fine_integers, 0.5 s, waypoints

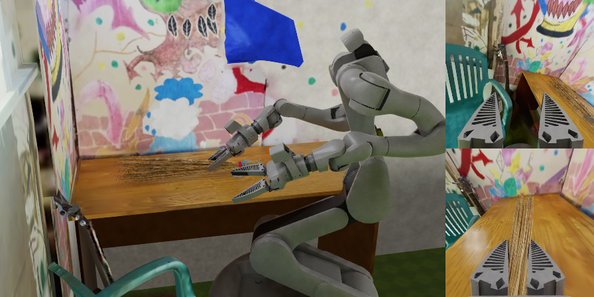R 514 -172 39, 72 43 -54, 43 -89 -12, 54. L 357 267 155, 93 2 -36, 14 -94 31, 118. Camera 195 1716 815, 13 -93 -34, -99 -14 0
51450,-17216,3890,-24654,-4855,-12903,5402,35725,26670,15486,24164,4359,16614,11836

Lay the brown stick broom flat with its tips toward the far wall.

51899,-17852,3317,-24692,-4961,-12733,1363,35725,26670,15486,24164,4359,16614,11836
